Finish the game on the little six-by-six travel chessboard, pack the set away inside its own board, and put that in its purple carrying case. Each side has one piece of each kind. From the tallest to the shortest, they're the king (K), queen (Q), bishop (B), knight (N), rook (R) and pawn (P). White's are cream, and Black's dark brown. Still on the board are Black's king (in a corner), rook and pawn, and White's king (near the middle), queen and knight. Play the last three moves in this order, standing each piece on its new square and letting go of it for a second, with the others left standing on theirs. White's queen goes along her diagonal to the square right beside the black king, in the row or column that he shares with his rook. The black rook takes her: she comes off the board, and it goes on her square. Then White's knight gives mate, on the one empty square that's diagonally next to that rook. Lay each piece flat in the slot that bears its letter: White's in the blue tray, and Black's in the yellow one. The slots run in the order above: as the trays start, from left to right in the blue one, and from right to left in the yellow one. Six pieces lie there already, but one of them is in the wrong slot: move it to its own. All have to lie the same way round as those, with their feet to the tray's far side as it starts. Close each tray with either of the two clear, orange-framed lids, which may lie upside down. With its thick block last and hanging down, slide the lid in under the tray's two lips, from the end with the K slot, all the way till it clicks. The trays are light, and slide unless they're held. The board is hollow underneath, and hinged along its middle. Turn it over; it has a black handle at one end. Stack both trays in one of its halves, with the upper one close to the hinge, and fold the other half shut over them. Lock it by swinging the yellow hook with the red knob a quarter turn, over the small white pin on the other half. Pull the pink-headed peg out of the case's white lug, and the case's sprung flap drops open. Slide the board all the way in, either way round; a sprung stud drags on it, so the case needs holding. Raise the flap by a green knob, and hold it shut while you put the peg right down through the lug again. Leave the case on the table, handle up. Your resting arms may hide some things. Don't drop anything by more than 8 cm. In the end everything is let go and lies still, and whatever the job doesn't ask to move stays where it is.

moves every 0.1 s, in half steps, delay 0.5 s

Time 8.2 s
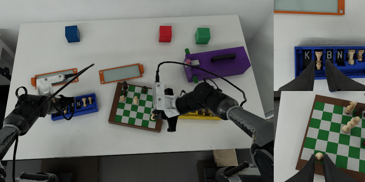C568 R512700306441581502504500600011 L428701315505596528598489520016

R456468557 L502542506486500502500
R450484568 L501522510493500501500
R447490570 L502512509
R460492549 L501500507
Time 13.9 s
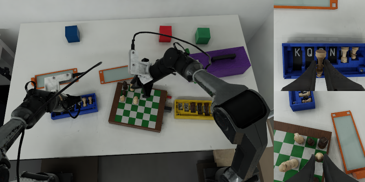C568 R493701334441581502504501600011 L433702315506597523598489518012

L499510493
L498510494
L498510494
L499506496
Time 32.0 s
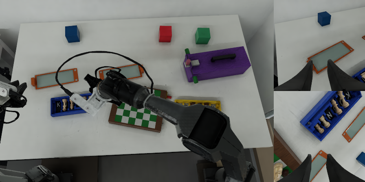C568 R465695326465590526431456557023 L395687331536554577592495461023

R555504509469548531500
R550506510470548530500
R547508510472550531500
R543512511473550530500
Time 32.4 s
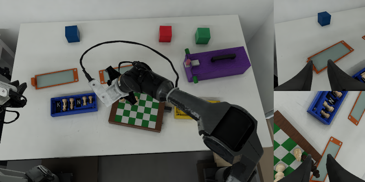C568 R479692328461589522449459576023 L395687331536554577592495461023

R541516512473552530500
R537518513472552531500
R530520511472550529500
R516520510478540524500
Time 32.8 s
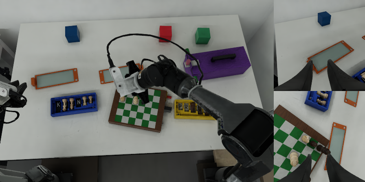C568 R491690329455587520472465589023 L395687331536554577592495461023

R511522507477536522500
R509526508477536522500
R509528508477536522500
R504524507481530518500
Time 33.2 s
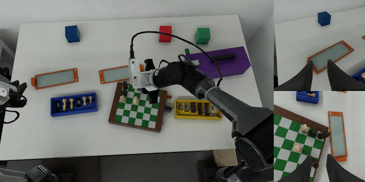C568 R499690331450584522497473596023 L395687331536554577592495461023

R499526506480530517500
R498528504478532518500
R498532504477534519500
R498534504474534519500
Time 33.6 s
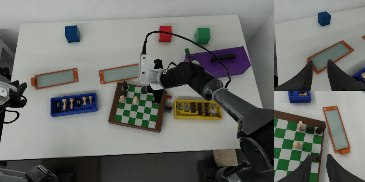C568 R503691332447581524513480597023 L395687331536554577592495461023

R497528505479528515500
R495526504483520511500
R496526501484516508500
R496526501484516508500
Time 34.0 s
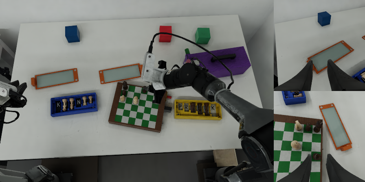C568 R505692332445580526523485596023 L395687331536554577592495461023

R496526501485514507500
R494526499485514507500
R494522499487512506500
R496514501489510506500
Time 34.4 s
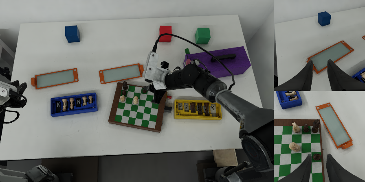C568 R505692333444578527530489595023 L395687331536554577592495461023

R497506500494506505500
hold
hold
hold
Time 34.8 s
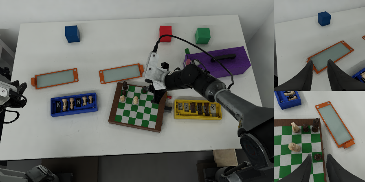C568 R505694333443578526533493594023 L395687331536554577592495461023

hold
R501510502500498497500
R503520503497498497500
R503518503
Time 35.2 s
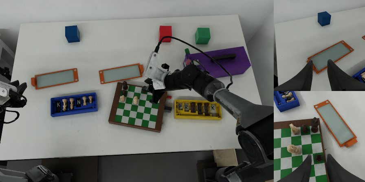C568 R504696333443578526538497593023 L395687331536554577592495461023

R501516502497500497500
R498514501
R498516501496500498500
R497516500
R497516500496498498500
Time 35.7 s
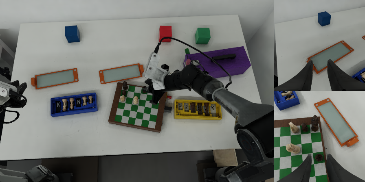C568 R505697333443578525537497593023 L395687331536554577592495461023

R496510501
R496504501
R496498501
R494494502
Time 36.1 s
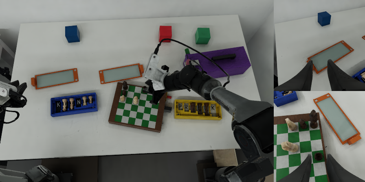C568 R505701333445580524538499593023 L395687331536554577592495461023

R496494501
R496494501
R496494501
R496494501
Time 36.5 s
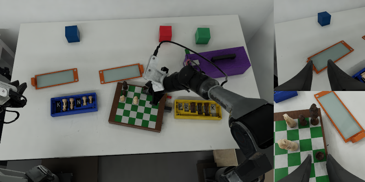C568 R505704333445581522538500593023 L395687331536554577592495461023

R496494501
R497496500
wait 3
R497498500500500500477
R498498501500500500477
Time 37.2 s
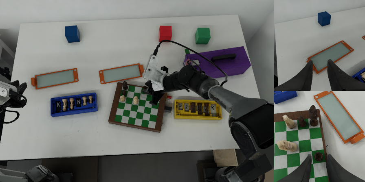C568 R505703333445581522538500593023 L395687331536554577592495461023

R500498500500500500489
R500500500499500498489
R499500498499500498489
R499490498501500502490
R499480498504500502490
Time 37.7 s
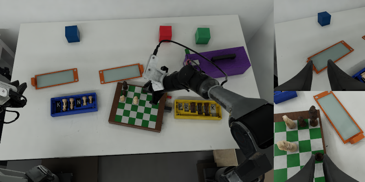C568 R505703333445581522537500593011 L395687331536554577592495461023

R481478503504490502490
R467482504504484502490
R466488503501484502490
R469500500500486500490
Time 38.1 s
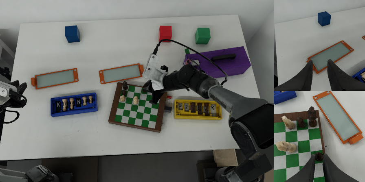C568 R505703334445581523537499593011 L395687331536554577592495461023

R473504499499486498490
R476504499499488498490
R479504499499490498490
R482504500497490500490
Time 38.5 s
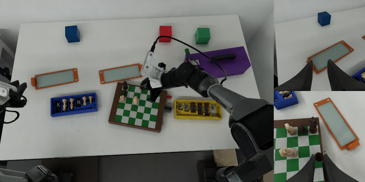C568 R502699335443579523534497594011 L395687331536554577592495461023

R482502500497492500490
R482502500497492500490
R486500499500494500490
R492500499
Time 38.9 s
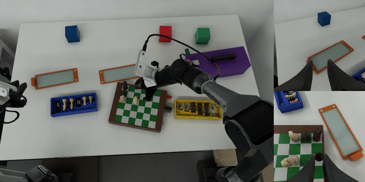C568 R497699335442579519527497596011 L395687331536554577592495461023

R495500497
hold
hold
hold
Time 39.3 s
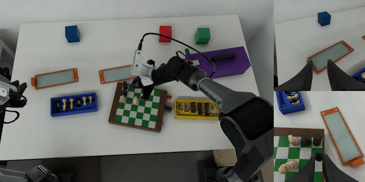C568 R494699336441579516523497597011 L395687331536554577592495461023

hold
R499506498497498500490
R500512497
R500514497496498498490
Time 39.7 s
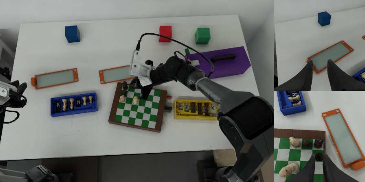C568 R493699335441579516522497598011 L395687331536554577592495461023

R502516499
R500518500496500498490
R500512500
R500506500
hold
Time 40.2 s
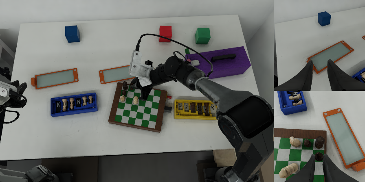C568 R493700335441580514521498598011 L395687331536554577592495461023

hold
hold
R500502500498500501514
R500502500498500501507
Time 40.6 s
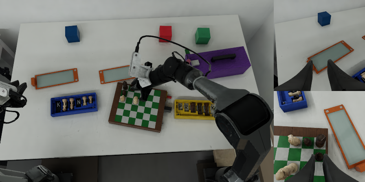C568 R493703335442581513520499598011 L395687331536554577592495461023

hold
hold
hold
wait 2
R501482502504500502500
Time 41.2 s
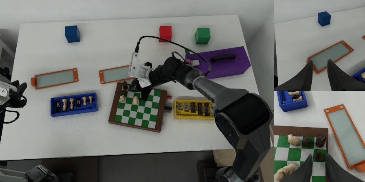C568 R493704335442581512520500598019 L395687331536554577592495461023

R503466503507502502500
R499462498501508502500
R498464494492516499500
R493476488481524495500
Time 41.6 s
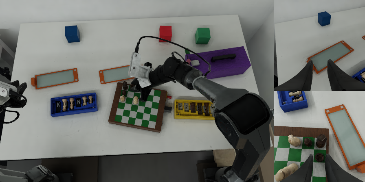C568 R493704335442581512520500598018 L395687331536554577592495461023

R487484485475530492500
R484488484474534488510
R484490484476538486510
R485492489477540485506
R487494490480542485500
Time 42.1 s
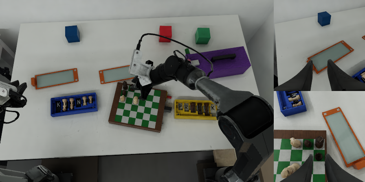C568 R493699335442581514526502597018 L395687331536554577592495461023

R485496492484542484500
R486498493486544483500
R488498495492546484500
R486496496494546484500
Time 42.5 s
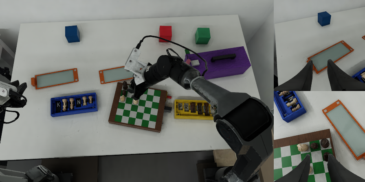C568 R491698331450586510544515589027 L395687331536554577592495461023

R487496497498546486500
R487494500501548486500
R486494502507548486500
R485494504510546487500
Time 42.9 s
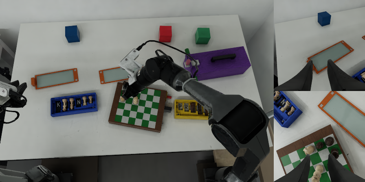C568 R490698329459591510562520576027 L395687331536554577592495461023

R489494509511530491500
R491492510513530494500
R489492509515534493500
R492490512516528494500
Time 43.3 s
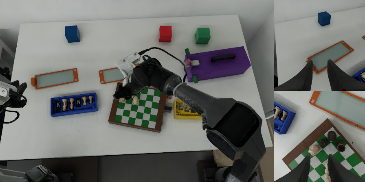C568 R489698326473595513583516553027 L395687331536554577592495461023

R488490510519530495500
R488490510522532495500
R492490515520524496500
R494490518517512499500
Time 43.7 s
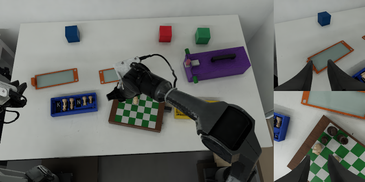C568 R488698324481597517592511537027 L395687331536554577592495461023

R494490518514500498500
R497490521514496498500
R497490521514496498500
R498490520514494498500
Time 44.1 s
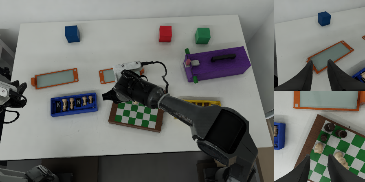C568 R487698323491596525599506515027 L395687331536554577592495461023

R497490518512496498500
R496492514508496501500
R496494508
R497498505
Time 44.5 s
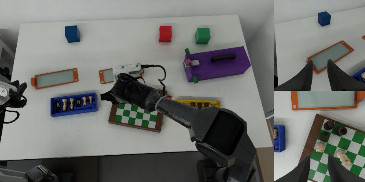C568 R486698322492596526599505511027 L395687331536554577592495461023

R498498501
hold
hold
R499510498497500497500
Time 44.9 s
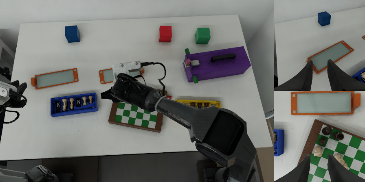C568 R487697325493595531599503512027 L395687331536554577592495461023

R497520500496500495500
R497522500495500494500
R499522498495500494500
R500520497495500494500
R502520496495500494500
R503522495495500494500
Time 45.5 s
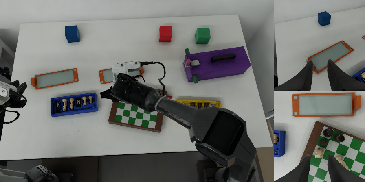C568 R486696325492595531599504513027 L395687331536554577592495461023

R505520496495500494500
R505516496495500494500
R505510496
R503506495
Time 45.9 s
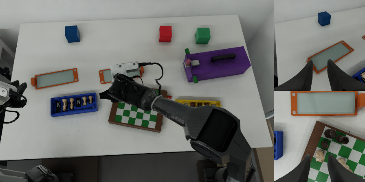C568 R485700326494595530599502513027 L395687331536554577592495461023

R503504495
R505502496
R506502495
R506502495
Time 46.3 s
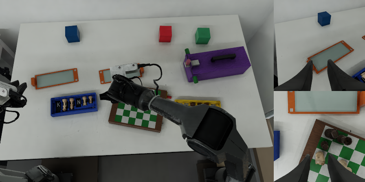C568 R485703326496596529599500513027 L395687331536554577592495461023

R503502495
R502502496
hold
hold
hold
